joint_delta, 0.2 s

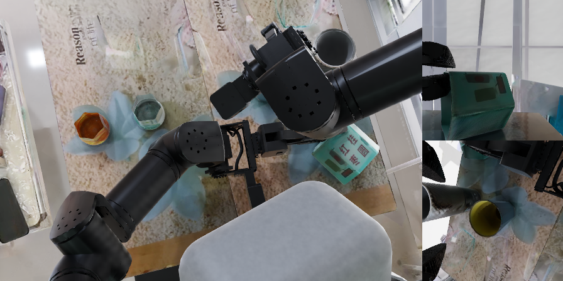R joints -99 -33 119 -129 12 79 76, 422 -187 183, 24 -32 -92, 92 37 11, 92. L joints -36 7 -71 -54 -76 -39 33, 288 -254 100, -9 -100 0, 0 0 -100, 8. Camera 152 44 1103, 17 -4 -98, -24 -97 0

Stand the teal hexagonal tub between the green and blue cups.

L492503485503509502502492
